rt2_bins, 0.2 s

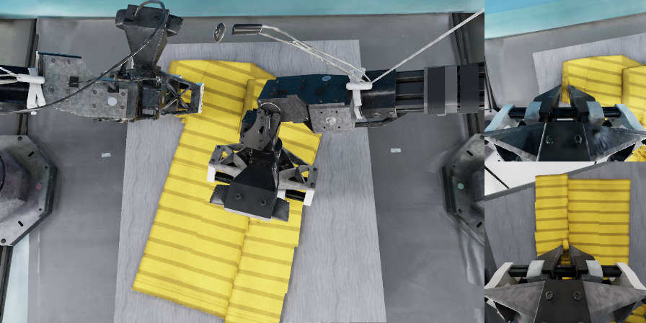R -52 -14 121, -48 10 -87, 24 97 -2, 12. L 151 139 119, 49 -5 -87, -14 -99 -2, 11. Camera -176 -11 790, 29 3 -96, 1 -100 -2

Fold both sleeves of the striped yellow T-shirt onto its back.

0 128 128 128 128 128 128 255 128 129 128 128 128 128 255
